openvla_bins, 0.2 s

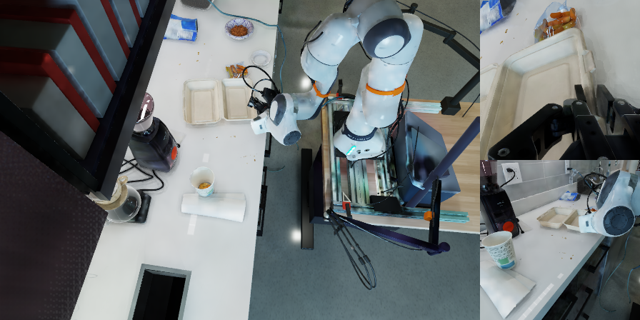R 62 -265 1351, -36 -55 76, 83 18 53, 20. Camera 1114, -1 -45 -89

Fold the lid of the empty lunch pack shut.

128 128 128 128 129 127 0
